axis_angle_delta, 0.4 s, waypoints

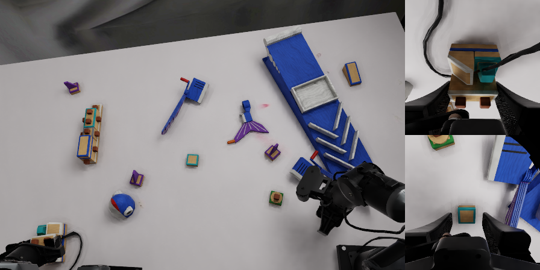R 139 -239 41, 0 1 -100, 79 -61 0, 48. L 117 468 49, 50 1 -87, -3 100 -1, 63. Camera -4 -1 843, 42 6 -91, -8 -99 -10

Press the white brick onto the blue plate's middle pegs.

right position: -0.1 0.0 0.0; rotation: -0.31 0.73 0.61 0.2; gripper: 4.8
left position: 0.0 0.0 -0.7; rotation: 0.67 0.36 0.65 0.1; gripper: 2.2
